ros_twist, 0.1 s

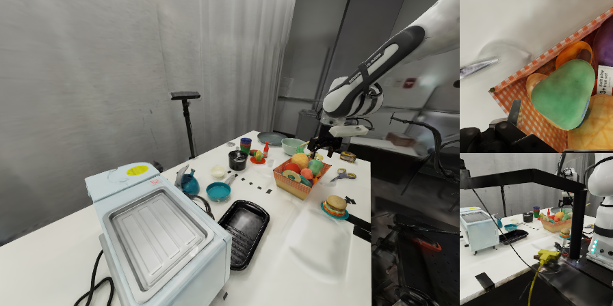R 478 -290 153, -2 0 -100, 66 75 -1, 88. Camera 422 469 500, 56 -69 -47, -77 -64 2

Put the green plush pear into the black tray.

twist: {linear: {x: 0.000, y: -0.003, z: -0.064}, angular: {x: 0.00, y: 0.00, z: 0.00}}
gripper: {position: 0.088}
